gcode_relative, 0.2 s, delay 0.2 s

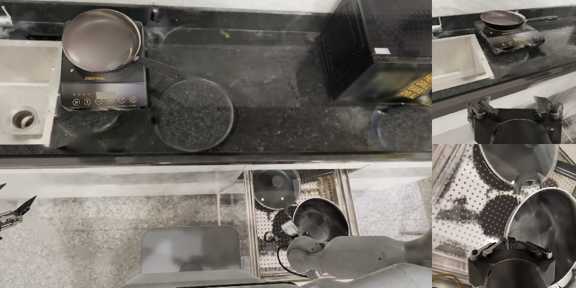R 144 -405 -220, 13 -31 -94, 47 -82 34, 2. L 290 443 92, 73 -32 -61, -38 -93 3, 88. Camera 152 2 846, 33 -10 -94, -4 -100 9

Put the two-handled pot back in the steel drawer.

T1 G91 G1 X-5.2 Y-0.2 Z-10.9 A-0.2 B-0.4 C0.4 S0.0
